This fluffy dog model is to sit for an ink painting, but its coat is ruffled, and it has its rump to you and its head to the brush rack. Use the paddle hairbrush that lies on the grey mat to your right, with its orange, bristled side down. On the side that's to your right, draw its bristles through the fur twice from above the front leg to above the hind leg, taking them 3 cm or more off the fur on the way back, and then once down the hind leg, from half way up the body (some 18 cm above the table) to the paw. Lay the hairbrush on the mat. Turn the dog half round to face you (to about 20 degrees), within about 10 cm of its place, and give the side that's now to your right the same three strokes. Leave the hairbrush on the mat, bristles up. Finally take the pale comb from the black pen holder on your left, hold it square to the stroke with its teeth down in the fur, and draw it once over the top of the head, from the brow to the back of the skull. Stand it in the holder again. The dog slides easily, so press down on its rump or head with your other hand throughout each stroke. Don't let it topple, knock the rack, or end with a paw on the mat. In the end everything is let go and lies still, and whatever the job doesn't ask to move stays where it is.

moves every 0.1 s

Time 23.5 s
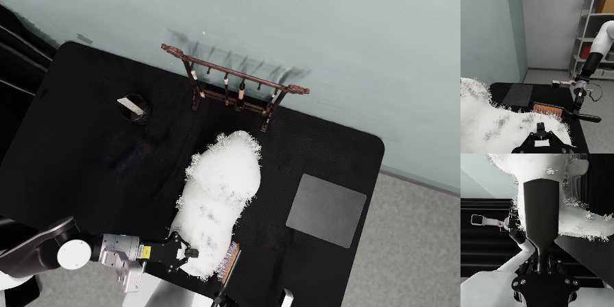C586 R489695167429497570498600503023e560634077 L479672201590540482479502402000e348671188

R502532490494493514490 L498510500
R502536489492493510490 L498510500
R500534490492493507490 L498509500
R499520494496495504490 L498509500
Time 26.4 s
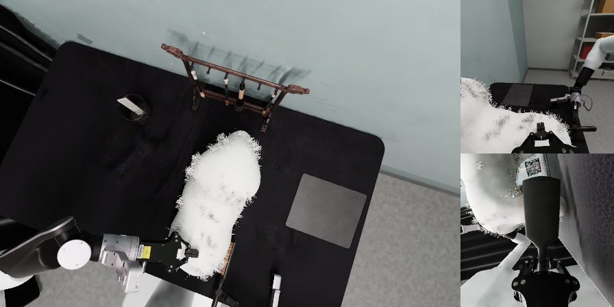C586 R488721160420499560484597481023e558653081 L479672201590540482479502402000e348671188

R518503494 L498509500
R530502496498501497490 L498509500
R538500500497502494490 L498509500
R533497502499502494490 L498509500
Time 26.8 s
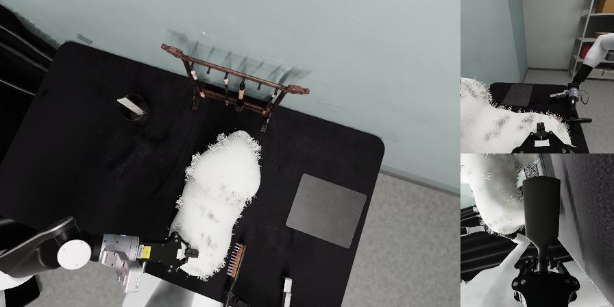C586 R498721158420503560487597479023e559648080 L479672201590540482479502402000e348671188

R531494509498503492490 L498505500
R533491514496503490490 L498500500
R536487516496503488490 L498497500
R535487517496504488490 L497491502
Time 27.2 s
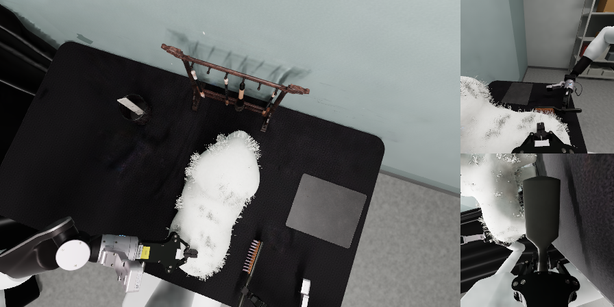C586 R510718163424517562499596472023e560639079 L478671201589542482480500402000e348670189

R535486518496504487490 L497487503
R535486518496504487490 L497484503501499500500
R536488519496504486490 L495490507500496500514
R535491520495504486490 L492496510500494500507
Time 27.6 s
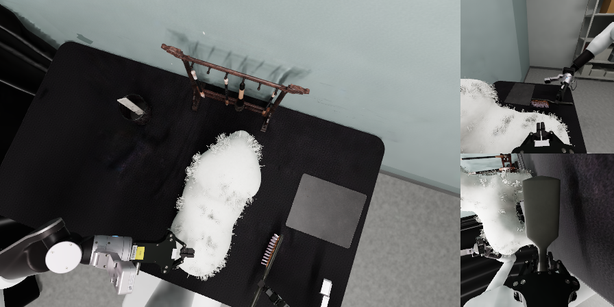C586 R522714169432536564515592464023e560629077 L476667204589543485484500401004e348669189

R529492518496504489490 L492501509500494500505
R527496520496504487490 L491502510500493501500
R529502522494505483490 L489504513500492501500
R521499517497504489490 L493503509500495501500
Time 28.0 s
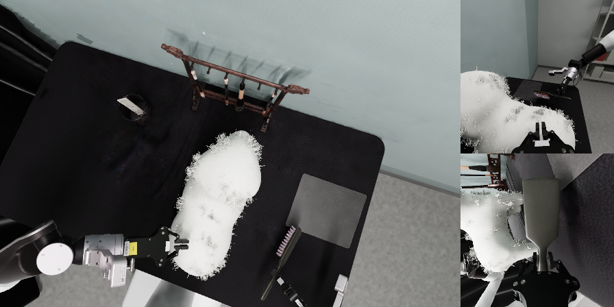C586 R532715176443553563529585455023e560626076 L473667209590544494494500400005e344669186

R520499518497504490490 L492504509499494501506
R527505521494505485490 L490504513499492500506
R519498519498503490490 L492503509500495500505
R519498519497503490490 L492503509500495501506e491494495
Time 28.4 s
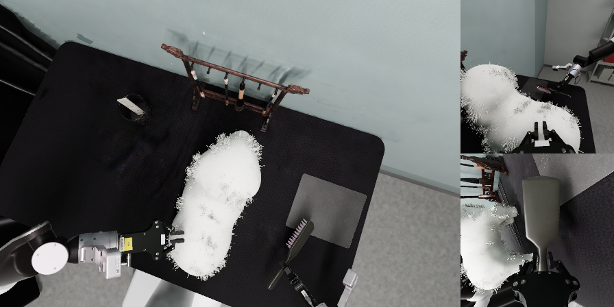C586 R540717182455565561539576448023e560627077 L470669213590544501502499400011e342669183

R527505521493505485490 L490504513500492501505e489494494
R531501529494506483490 L487506516500490501507
R529500530495505483490 L487505515499491501505
R526503529493505484490 L487505515499491501507
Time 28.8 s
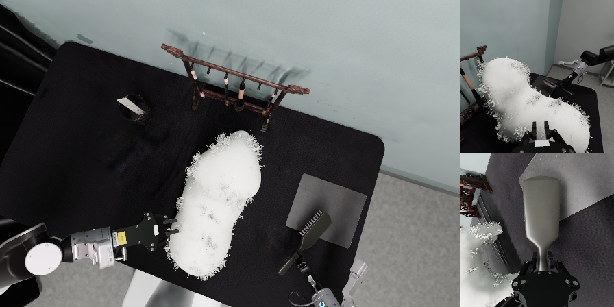C586 R551721190477581554552557436023e561635081 L465670220588545513515499401019e338668180

R523505527492506485490 L487505516500490501505
R518506527491506486490 L487506515499490501507
R517507526490507486490 L487506515499491501505
R515507527490507487490e494543539 L488505515500491501507e493495494
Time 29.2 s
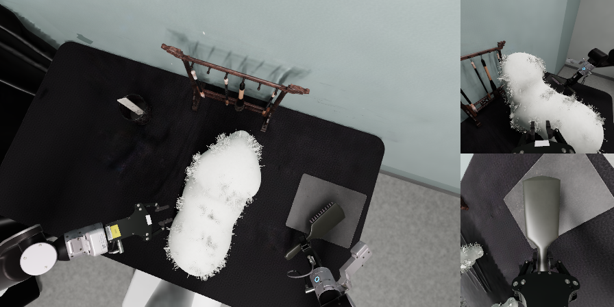C586 R560725198500591540556533424023e561647094 L460672227585546525529498404026e336669177

R514509527489506487490e490541543 L488505515500491501505e493494495
R511512526489507488490 L487505515499491502507
R512511525489507488490 L487505515499490501505
R512510522491506489490 L488504515500490500507
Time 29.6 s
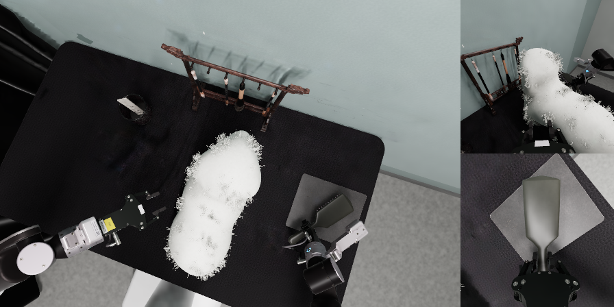C586 R565731207521595523553509416023e557660111 L454674234579548537543499410034e334668175

R511510519492505491490 L489505513499491500505e497500496
R508511511495503494490 L491507513499491501507e498499498
R504510506498502498490 L491509513500491501505
R503512501e500496505 L496513509499492501507
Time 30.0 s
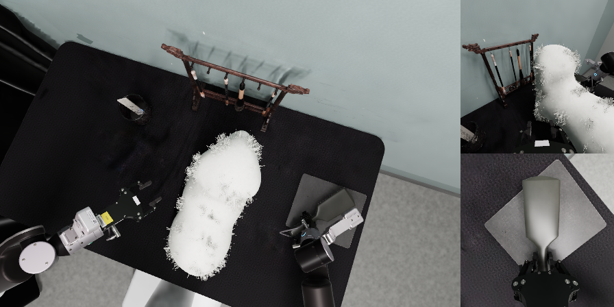C586 R567735211527595517551501414023e554663121 L450677240573549548555500417041e334669174

R504512500e501495503 L500517506499491500505
R505508499 L502520504499491500507
R505505498 L503521502499491500505e509514496
R504503499500501499523 L503520503499491500507e510513497
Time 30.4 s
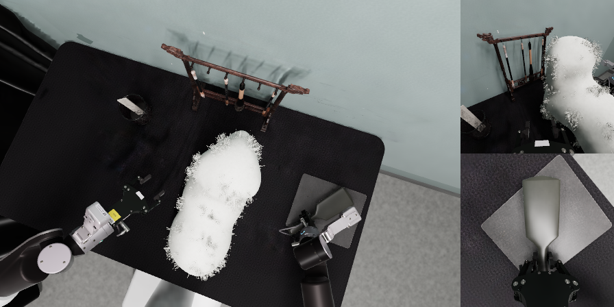C586 R567738211528595517551500414024e554662121 L449685244565550558566500425049e338675172

R503502499500501499523 L504521503498492500505
R502498498500501500519 L503521504498492500507
R501495498 L503521504499491500505
R500484497e507488497 L503521504499491500507
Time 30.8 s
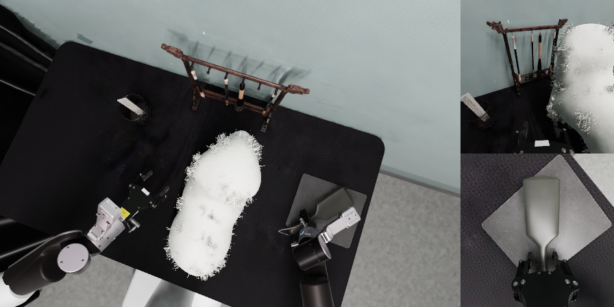C586 R566737211527595517551500414044e554661121 L450693246556551565576500435056e343681170

R499474496e509485496 L503521503498491500505
R499470498503498499500 L502521504499491500508
R495474500506495499500 L503521504499491500505
R492480500510491499500 L503519503499492501506
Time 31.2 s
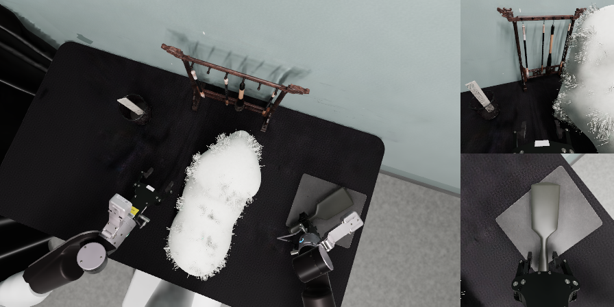C586 R563727211527593524556505417044e558656116 L449701249546552572584501445064e349687168

R491485501512488500500 L504515502499494500500
R491488498512487500493 L504508501499497499500
R491488499512487499493 L502503500
R491488498512486499493
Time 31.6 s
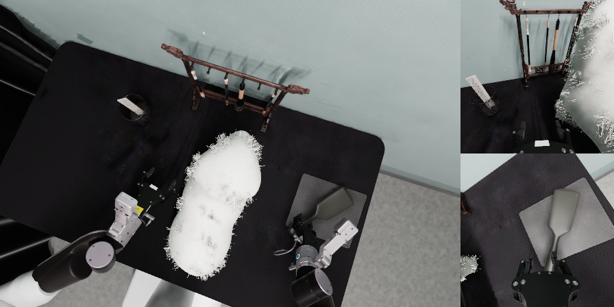C586 R557721213520586546572519433038e561652105 L450704249543553573586500449067e352689167

R491488498512486499500
R492488498512487499495
R491489499512487500500
R492489499512487500495
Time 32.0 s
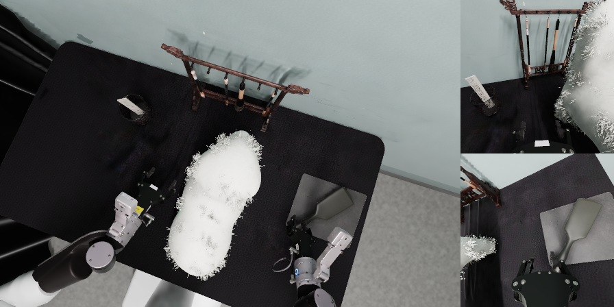C586 R551715214507576565584530455032e562647095 L450704249543553573586500449067e352689167

R492489499512488499500
R491492499512488499495
R489494500512487500500
R489497501512487500495
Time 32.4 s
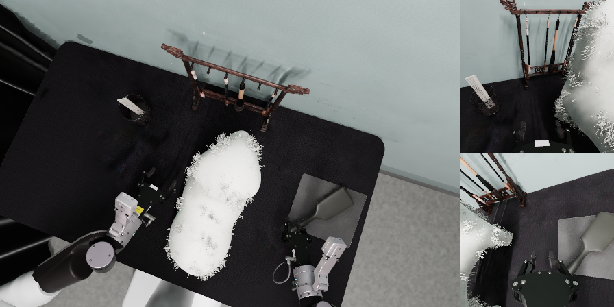C586 R545710216493561579591536480027e562643089 L450704249543553573586500449067e352689167

R489497502512487499500
R489498502512487499495
R489498503512487499500
R489499503512488500495
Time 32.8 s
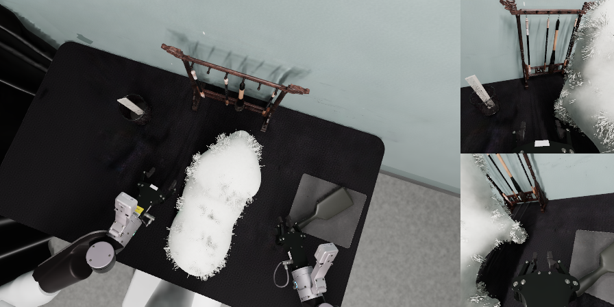C586 R538708218476546585593536507021e562644088 L450704249543553573586500449067e352689167

R488498504512487500500
R488498504513487499495
R489497505513487500500
R487498504512487500495
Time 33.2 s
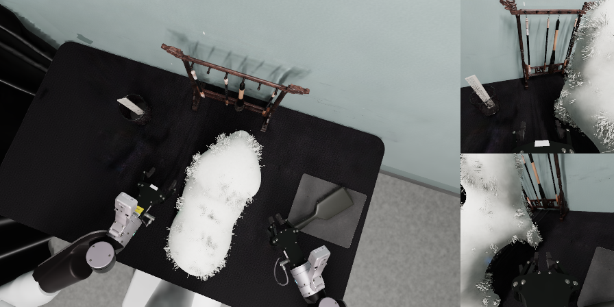C586 R530706219457530586589532533016e561649091 L450704249543553573586500449067e352689167

R488497505512488499500
R487496505513487500495
R487496506513487500500
R488496507513487499500
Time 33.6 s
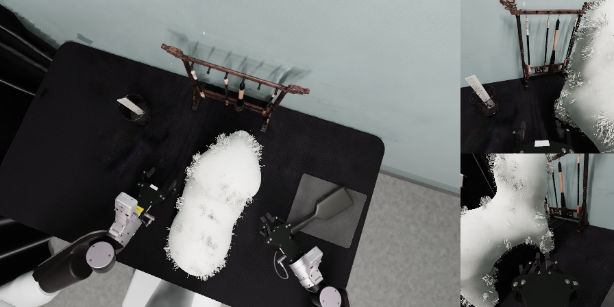C586 R523704220440514579579524556010e559656098 L450704249543553573586500449067e352689167

R488495507513487499500
R489495508513487500500
R489495507512489500500
R494496506508493499500
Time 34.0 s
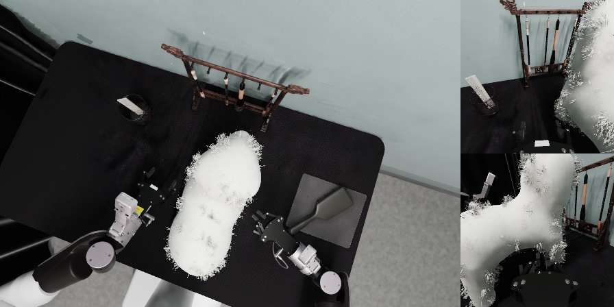C586 R516702222427502568567513573010e556663107 L450704249543553573586500449067e352689167

R496497505507494499500
R497496505507495500500
R496497505506495500500
R497497504506495500500
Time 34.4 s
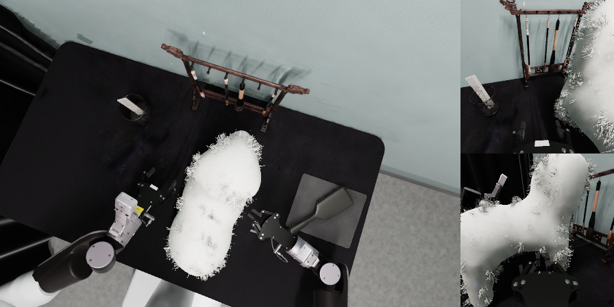C586 R513702223420497560560506580010e554667113 L450704249543553573586500449067e352689167

R500497504505497500500
R499497504504497500491
R498496504505496499491
R500497504504498499500
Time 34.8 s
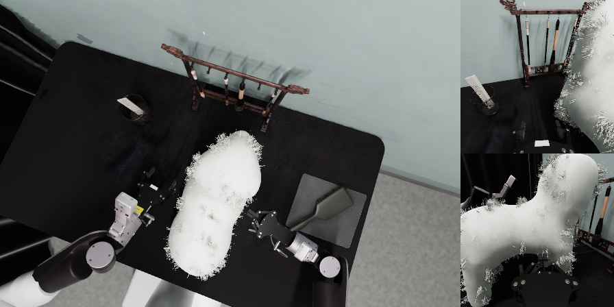C586 R511701223417494555555501583000e551668118 L450704249543553573586500449067e352689167

R503498503
R504499501
R504499501
R503499501
R503499501
R503500501
R502500500
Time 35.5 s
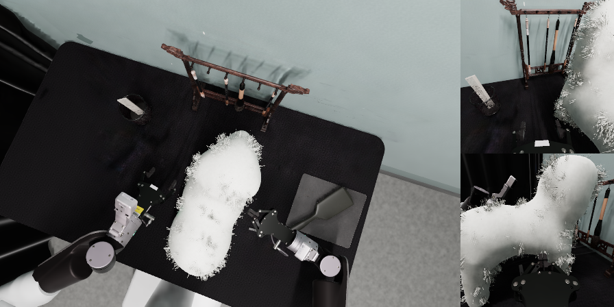C586 R512700224417494555555500583000e551669118 L450704249543553573586500449067e352690167

hold
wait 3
R498500501 L503500499
R496500502 L505500498
R491500502 L509500497
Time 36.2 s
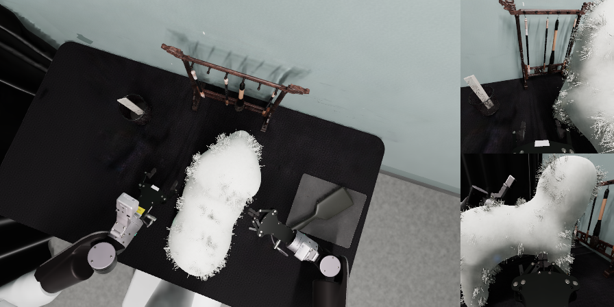C586 R512700224417494556556500583000e551668118 L451704249543553573586500449067e353690167

R488500502 L511500497
R490501501 L510500497
R492501501 L508500498
R492501502 L507500498
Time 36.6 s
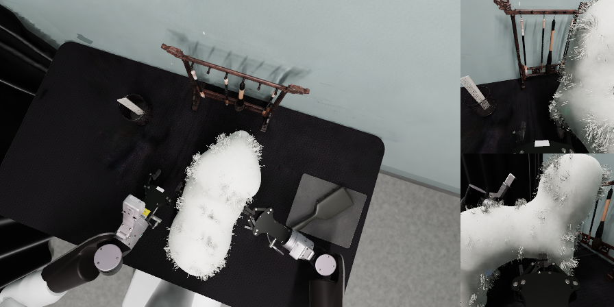C586 R508700226417493556556500583000e551669118 L455704248543553573586500449067e356692167

R491501501 L507500498
R491502501 L508500497
R490501501 L509500496
R488501500 L510500495
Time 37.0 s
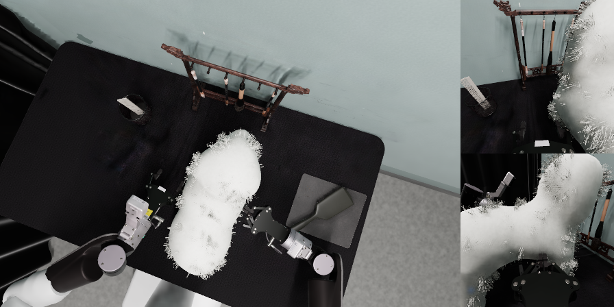C586 R508700227418494557557500582000e551669118 L456704248541553574587501451067e358693168

R489502499 L509501495
R490502498 L509501494
R490501497 L509501493
R490501497 L509501493
R490501497 L508501493
R490501497 L508501493
R490501497 L509501493
R490501497 L509501493
R490501497 L508501493
R490501497 L508501493
R490501497 L508501493
R490502497 L508501493
R490502497 L508501493
R490499497 L508499493
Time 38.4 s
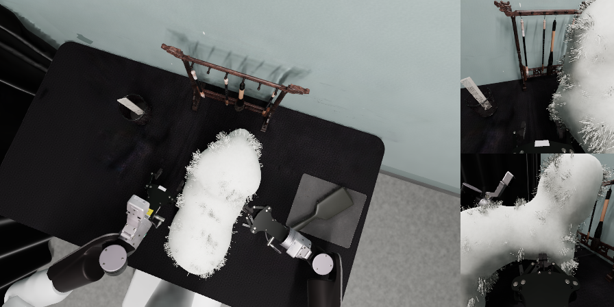C586 R508700227418494558558500582000e551669118 L456704249541553575587502451066e359693168

R491497497 L508496494
R491493495500497501500 L508491495499503499500
R491488495500497501500 L509485496499505498500
R488488491 L512484500499510498500
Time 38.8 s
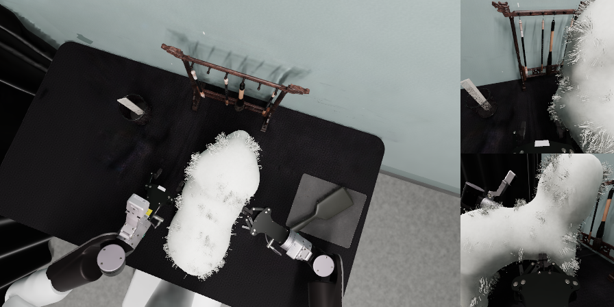C586 R507698226418495557557501582000e552667116 L456702249543554573586502448065e359692170

R486489488 L515486504500515498500
R482493482501499501500 L516491507500519498500
R479496478501501501500 L517495508500521498500
R476497475501502501500 L518495508500521499500
